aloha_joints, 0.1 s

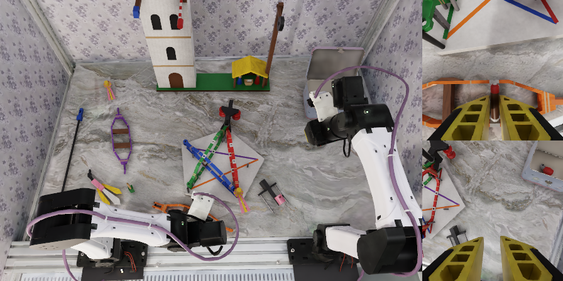R joints 2 71 73 -68 -6 -13, 275 -278 216, 40 11 -91, 29 -96 0, 18. L joints -88 86 38 -28 -28 -63, 94 48 24, 49 -18 -85, -34 -94 1, 9. Camera -152 2 953, 49 1 -87, -1 -100 -2
[-1.543, 1.499, 0.662, -0.497, -0.488, -1.106, 0.09, 0.032, 1.240, 1.275, -1.185, -0.107, -0.232, 0.19]

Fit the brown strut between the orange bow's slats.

[-1.546, 1.500, 0.663, -0.502, -0.478, -1.105, 0.00, 0.032, 1.240, 1.275, -1.185, -0.107, -0.232, 0.19]
